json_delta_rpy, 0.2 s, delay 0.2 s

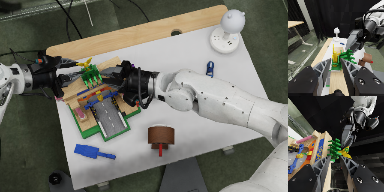R 474 -22 320, 50 82 -29, 41 7 91, 25. L 506 53 339, 17 -83 -54, -98 -19 -2, 26. Camera 83 -37 1230, 31 -8 -95, -26 -96 0

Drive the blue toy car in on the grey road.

{"right": {"position": {"x": 1.0, "y": -13.3, "z": -8.0}, "rotation": {"roll": 2.1, "pitch": 2.3, "yaw": -3.9}, "grip": 0.32}, "left": {"position": {"x": -10.5, "y": 22.3, "z": -10.6}, "rotation": {"roll": 1.8, "pitch": 0.8, "yaw": 0.1}, "grip": 0.34}}
